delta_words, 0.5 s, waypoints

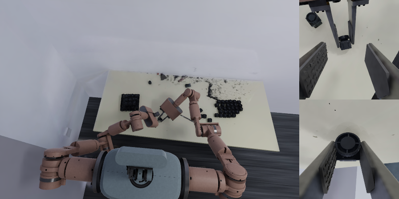R 108 1261 421, -53 78 -34, 65 11 -75, 28. L 73 1171 397, 45 86 21, 42 0 -91, 47. Camera 1293, 1 90 43, 100 -1 0

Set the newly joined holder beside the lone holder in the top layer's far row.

R right 1 up 20 near 1 tipaway 27 ccw 36 tipleft 18 close 5 L left 2 down 2 away 1 tipaway 1 open 1
